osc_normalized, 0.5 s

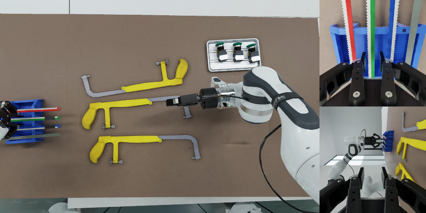R 499 -64 170, -11 99 0, 0 0 -100, 36. L 444 517 79, 0 1 -100, -100 -4 0, 28. Camera 421 -15 889, 9 -2 -100, -1 -100 2

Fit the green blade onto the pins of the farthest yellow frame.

[0.000, 0.000, 0.000, 0.000, 0.000, 0.000, 0.18, 0.001, 0.009, -0.003, 0.008, -0.004, -0.003, 0.43]
